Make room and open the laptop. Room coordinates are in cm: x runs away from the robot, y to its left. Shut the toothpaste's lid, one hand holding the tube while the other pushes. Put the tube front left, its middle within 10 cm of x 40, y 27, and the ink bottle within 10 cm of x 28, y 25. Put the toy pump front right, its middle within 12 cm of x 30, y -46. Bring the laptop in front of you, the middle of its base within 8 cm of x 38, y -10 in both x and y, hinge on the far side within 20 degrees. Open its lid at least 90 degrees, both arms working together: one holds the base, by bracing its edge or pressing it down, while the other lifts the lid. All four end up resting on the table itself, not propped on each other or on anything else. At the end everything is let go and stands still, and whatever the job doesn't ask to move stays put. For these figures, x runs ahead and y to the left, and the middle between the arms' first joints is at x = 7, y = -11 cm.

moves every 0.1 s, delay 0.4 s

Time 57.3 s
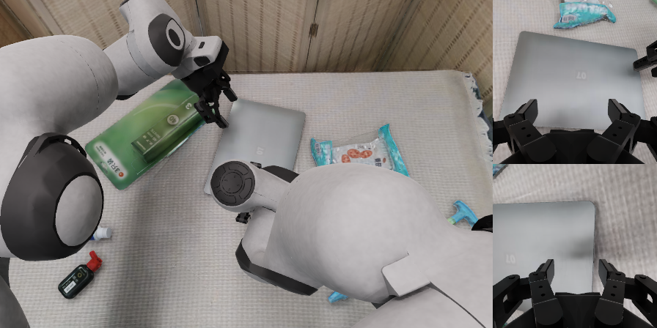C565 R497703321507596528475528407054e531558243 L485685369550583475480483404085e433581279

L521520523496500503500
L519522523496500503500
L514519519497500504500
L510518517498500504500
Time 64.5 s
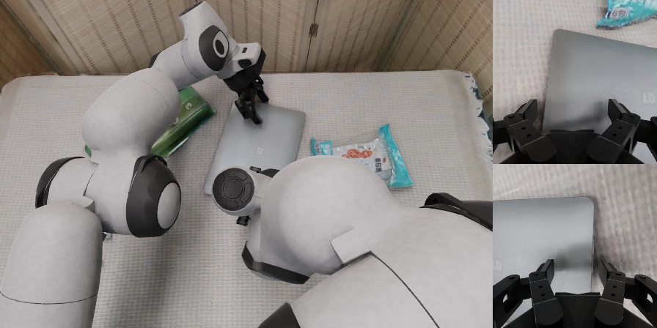C565 R497711321508596528475529407054e525562249 L505710385550581469478477405085e443623293

R502500506 L499501492
R502500507 L498499490
R503499509 L498498486
R503498510 L497498483
R504496514 L498498476
R504494520 L498498470497500500500
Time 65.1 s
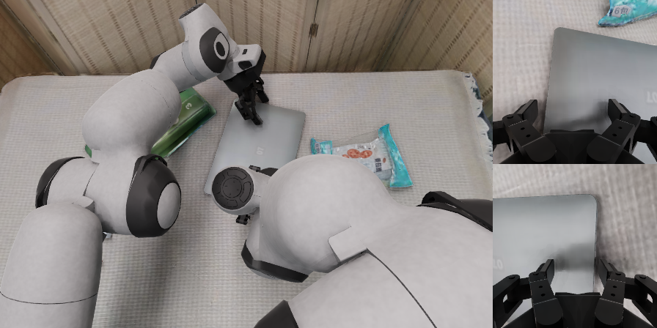C565 R496711322508596528476529408054e525563249 L505711385550581470478478405085e443623293

R504489528 L500495464496500500500
R504483535 L500492459496500500500
R504476536 L500486462496500499500
R503469538 L500479461494501499500
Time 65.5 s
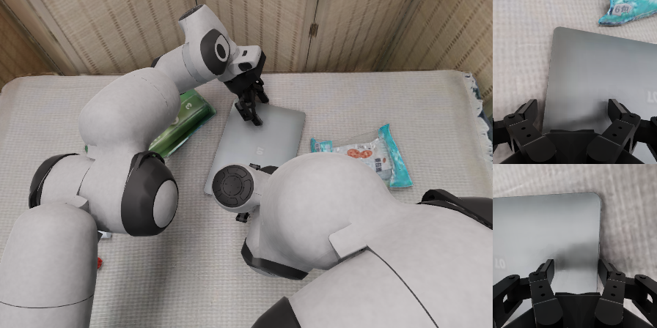C565 R496711323507596528475529408054e525563250 L505711384550582472479480404085e443619293

R503463538503500500500 L499473460492502498500
R503458539504500500500 L499469460490503498500
R505458537505499501500 L498472458490504498500
R507460535505498501500 L497477457489505497500
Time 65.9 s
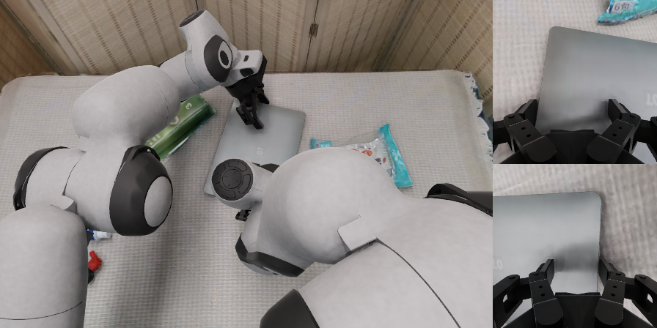C565 R496711324508597525475526407054e526563251 L505712383549584477481484403085e443612292

R510461531505496501500 L496482451489503497500
R513463528505494501500 L496486446488500497500
R516462523505490501500 L495487440488496497500
R518461521505488502500 L494486435489493497500
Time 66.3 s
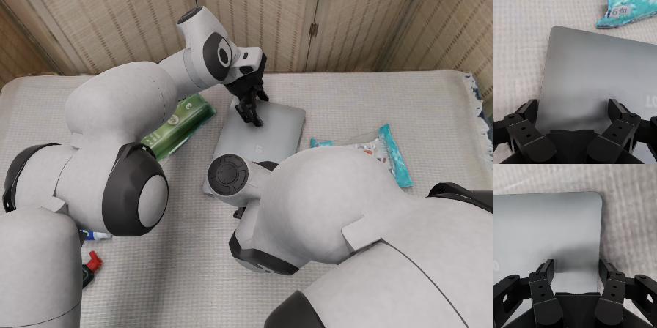C565 R495710324508597524476525406054e527563251 L505708383549585479481486403085e442608291

R519460518506484503500 L492484429489490497500
R519459515507482503500 L490483423489488497500
R515460520507485503500 L492482427489492498500
R515459519507483504500 L490483423489490498500
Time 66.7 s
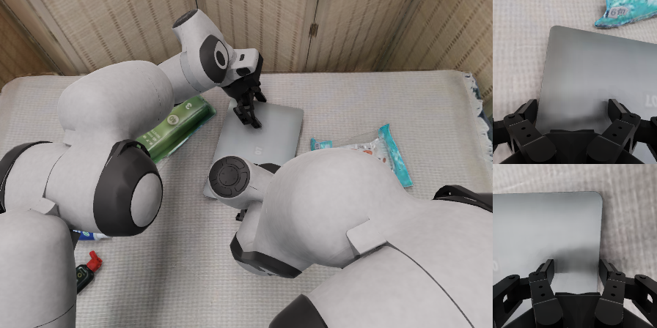C565 R496710322508597523481524405054e528562250 L504708381551584481485486402085e441603289

R510459527508487504500 L494484431489494498500
R510459525509484504500 L494485427489490497500
R509459523509480504500 L493486422489487498500
R505459527510483504500 L497487427489490498500
